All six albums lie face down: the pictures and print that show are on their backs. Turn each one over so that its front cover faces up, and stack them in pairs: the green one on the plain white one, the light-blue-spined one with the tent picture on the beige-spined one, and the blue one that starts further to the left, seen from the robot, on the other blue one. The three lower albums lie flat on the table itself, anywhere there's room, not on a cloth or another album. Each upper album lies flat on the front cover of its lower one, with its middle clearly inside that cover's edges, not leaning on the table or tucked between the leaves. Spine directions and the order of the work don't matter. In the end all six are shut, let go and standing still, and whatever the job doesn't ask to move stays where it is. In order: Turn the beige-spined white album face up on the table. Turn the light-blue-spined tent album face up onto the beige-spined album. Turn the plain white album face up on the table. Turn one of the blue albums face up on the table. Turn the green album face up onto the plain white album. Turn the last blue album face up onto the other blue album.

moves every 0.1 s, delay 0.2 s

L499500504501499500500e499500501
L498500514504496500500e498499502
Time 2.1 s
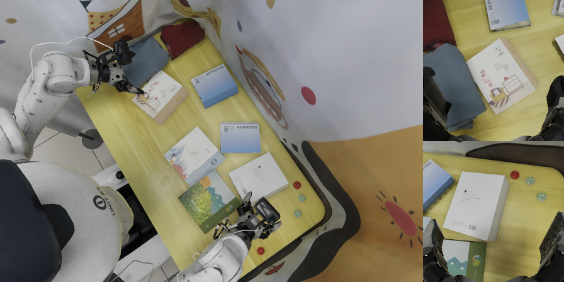C581 R548722234561559552565499424121e454717152 L443721341576561523530498405120e347704268

L495500528509492501500e496498505
L492499539514490501500e494496507
L490495546518490501500e492495508
L488490548522490502500e492495510
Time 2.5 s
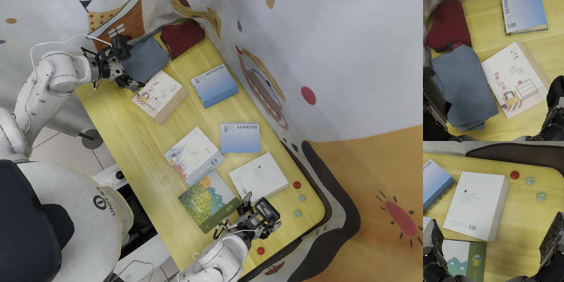C581 R548722234561559552565499424121e454717152 L441720352573557539540511409120e345703270

L488483547525492502500e491494510
L491477541527495502500e491494510
L493474534528497503500e492494510
L498474524526500504500e493494509
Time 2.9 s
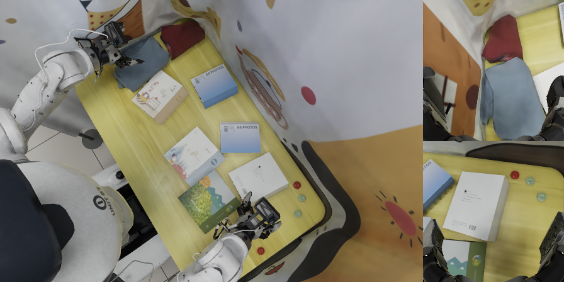C581 R548722234561559552565499424121e454717152 L436712373565538566550544425120e342701273

L501476516522502504500e494495508
L503481508517503503500e495496506
L502490503510502502500e497497503
L500498501504501501500e498499501
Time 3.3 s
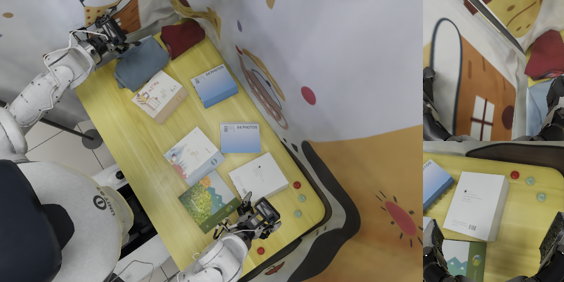C581 R548722234561559552565499424121e454717152 L436701380564517575546569444120e340700276

hold
hold
hold
hold
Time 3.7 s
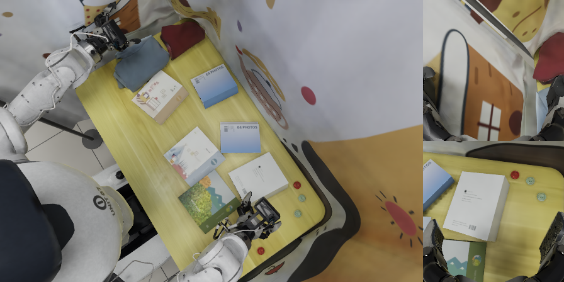C581 R548722234561559552565499424121e454717152 L436700381565515574545571446120e339699277

L499501500e499499499
L496504498504501503500e496497496
L493509494509503507500e492494493
L491516489511505510500e488491489
L490523483512508513500e485488487
L489529476513512515500e483485485
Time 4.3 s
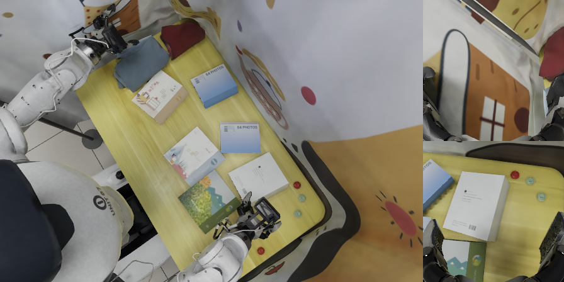C581 R548722234561559552565499424121e454717152 L434703378567512573536581454120e336696274

L489536468514515518500e482482484
L487543460513517520500e481480483
L486549452510520521500e482479483
L482553447507521522500e483478484
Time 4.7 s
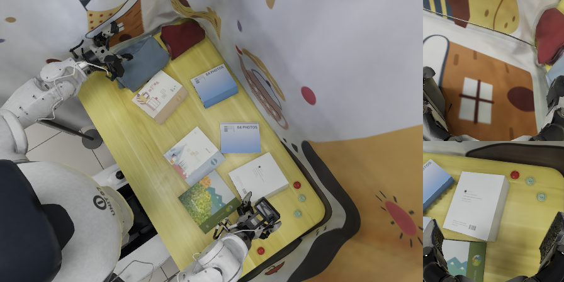C581 R548722234561559552565499424121e454717152 L431715365579516560505595469120e329690269

L477554445505521521500e485479486
L475551446502520519500e487480487
L474544453500517516500e490483490
L478532463499513512500e493487493
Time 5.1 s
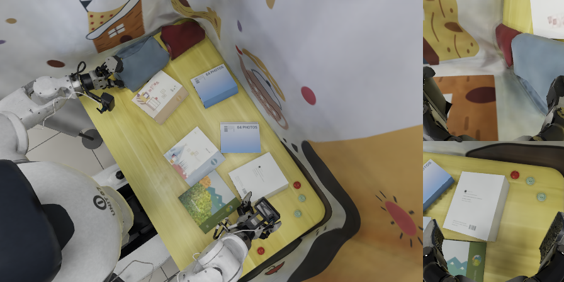C581 R548722234561559552565499424121e454717152 L423737343586537535467593483120e323682263

L485519478499508508500e496492495
L494507491499503503500e499497498
L499501499
hold
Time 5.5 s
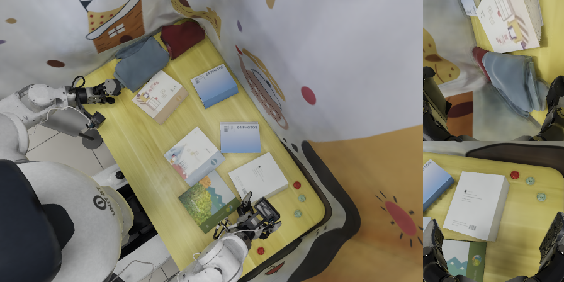C581 R548722234561559552565499424121e454717152 L417745332585547523454588487120e321678261

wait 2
Le496494507
L499500498e488482521
L499501496e487479525
L499502495e493488515
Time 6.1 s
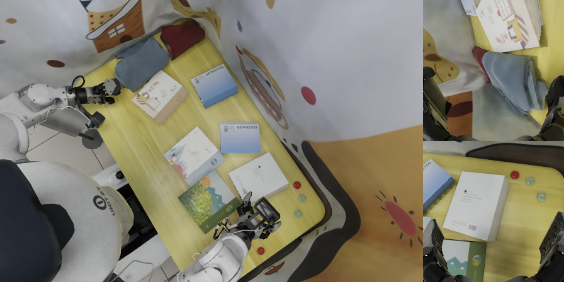C581 R548722234561559552565499424121e454717152 L417745333585547524455588487120e320676263

L501500497
hold
hold
hold
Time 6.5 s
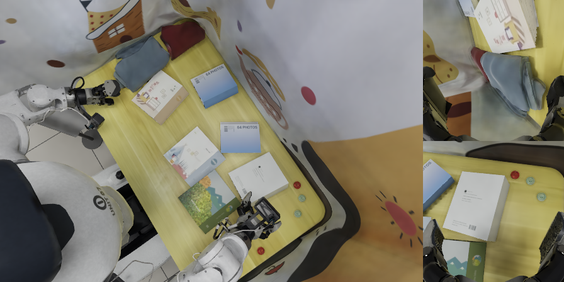C581 R548722234561559552565499424121e454717152 L417746332585548523454588487120e317672268

hold
hold
hold
L500506500501501500470
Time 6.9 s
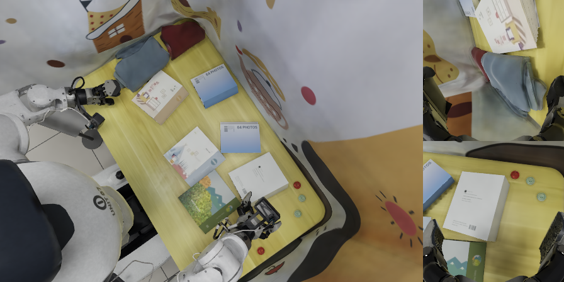C581 R548722234561559552565499424121e454717152 L417746332585548523454588487120e317672268

L500512500501501499470
L500516501500500500460
L500517500500500500466
L506523502500500500478
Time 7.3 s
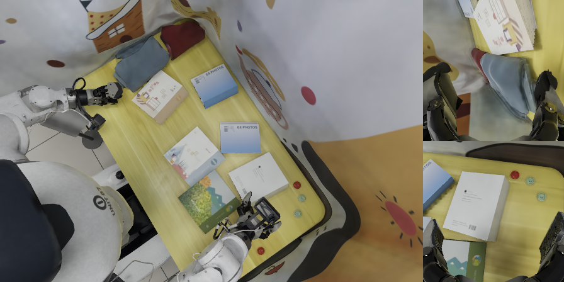C581 R548722234561559552565499424121e454717152 L417749332585547523455588488082e319675269

L510531504499500500493
L512526504e511517516
L510520504e508511515
L509512503
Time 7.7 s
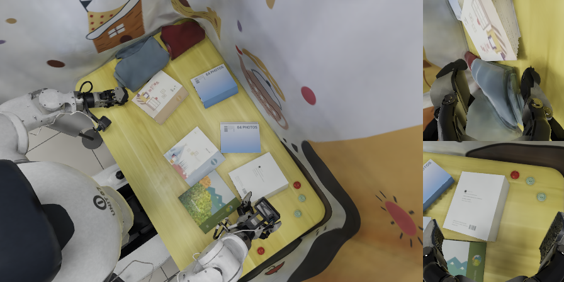C581 R548722234561559552565499424121e454717152 L420759332586547523455588488061e322680272

L508507502
L511503503
L513502504
L517500506e505504514
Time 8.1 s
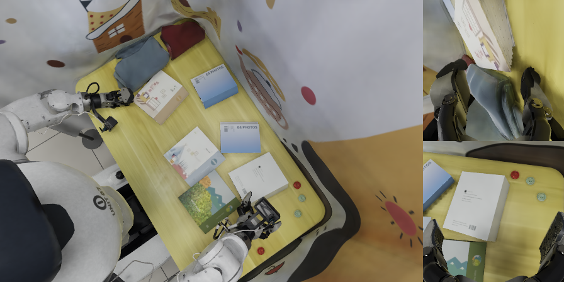C581 R548722234561559552565499424121e454717152 L424763333586547522455588487061e324684276

L518500506e505504516
L512495503501501499500
L507489501
L504482501501500496500
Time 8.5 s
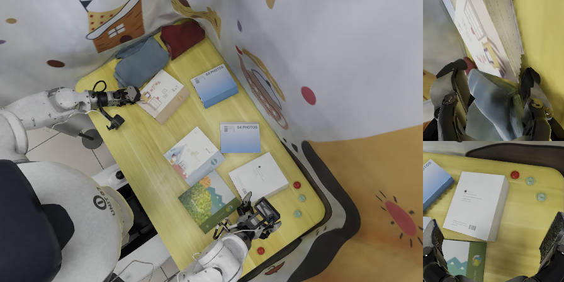C581 R548722234561559552565499424121e454717152 L430762335586546522455589488061e325685279

L503478502502500493500
L501477501503500491500
L500476500503500490500
L506493503498498494486
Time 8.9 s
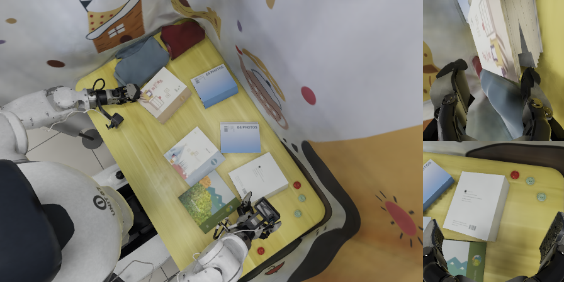C581 R548722234561559552565499424121e454717152 L431754335590538523463593491061e325684279

L512511506493497499486
L516520505492498500470
L516521504492498500477
L508512502493497499462
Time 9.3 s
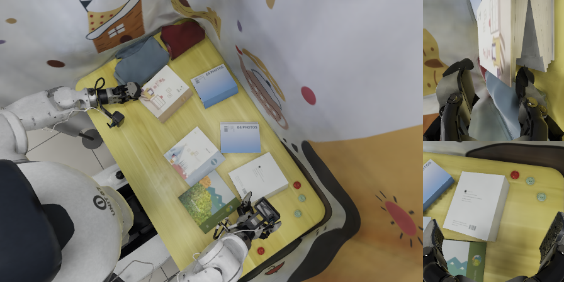C581 R548722234561559552565499424121e454717152 L435755337591535524468593484038e327687278

L502500500494498498473
L499486499490496500487
L498476499486494501492
L500470499486495499492
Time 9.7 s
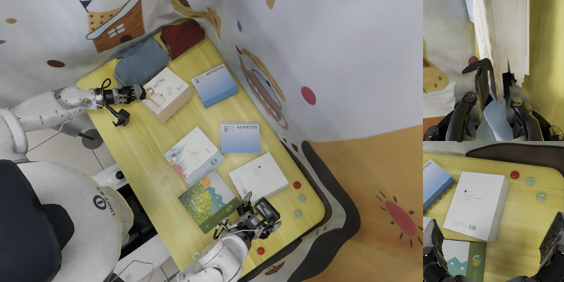C581 R548722234561559552565499424121e454717152 L437756337590537524470591470009e329689279

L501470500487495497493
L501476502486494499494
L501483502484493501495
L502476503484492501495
